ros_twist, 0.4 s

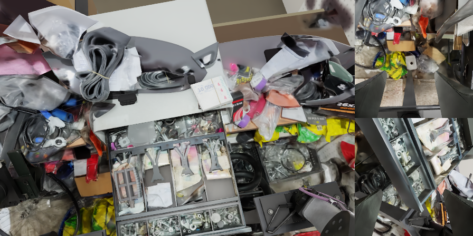R -65 -52 1280, 82 29 -50, 58 -38 72, 86. L 174 310 1345, 74 -5 -67, -2 -100 5, 68. Camera 1 -9 1916, 37 -4 -93, -19 -98 -4

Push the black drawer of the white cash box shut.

right_twist: {linear: {x: -0.018, y: 0.003, z: -0.012}, angular: {x: 0.00, y: 0.00, z: 0.00}}
right_gripper: {position: 0.087}
left_twist: {linear: {x: 0.000, y: 0.000, z: 0.000}, angular: {x: 0.00, y: 0.00, z: 0.00}}
left_gripper: {position: 0.069}
